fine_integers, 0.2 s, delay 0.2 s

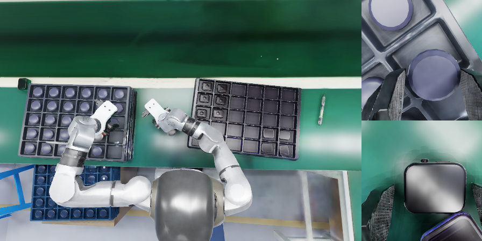R 272 130 13, 29 30 -91, 71 -71 -1, 60. L 226 291 125, 21 -16 -97, -59 -80 1, 41. Camera 141 -2 838, 13 5 -99, 2 -100 -4
27245,12980,1290,-26929,-11090,-5799,5968,22583,29084,12537,28779,-9461,3810,4086

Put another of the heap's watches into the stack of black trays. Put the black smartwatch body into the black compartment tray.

27424,12877,1015,-26961,-11146,-5875,3876,22593,29078,12546,28779,-9446,3801,3356
